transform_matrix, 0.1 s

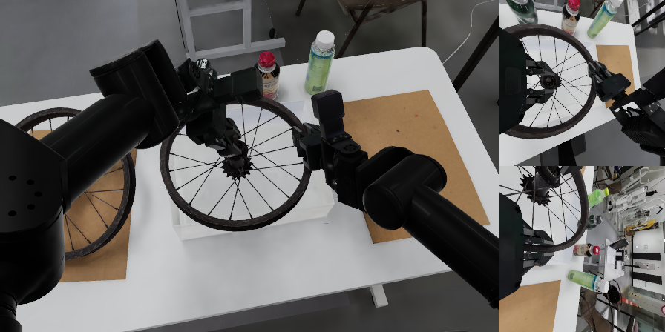R 615 -123 119, 79 21 -58, 25 -97 -1, 18. L 575 29 171, -5 -44 -90, -99 11 0, 30. Camera 142 49 892, 46 -6 -88, -12 -99 0
right matrix: 0.558 0.254 0.790 0.615 0.141 -0.967 0.211 -0.123 0.817 -0.006 -0.576 0.119; gripper: 0.018
left matrix: -0.101 -0.994 -0.049 0.575 -0.890 0.112 -0.441 0.029 0.444 -0.001 -0.896 0.171; gripper: 0.030

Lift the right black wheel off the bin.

right matrix: 0.557 0.254 0.791 0.615 0.140 -0.967 0.212 -0.123 0.818 -0.007 -0.575 0.119; gripper: 0.000
left matrix: -0.125 -0.990 -0.059 0.574 -0.887 0.138 -0.441 0.027 0.445 -0.003 -0.895 0.167
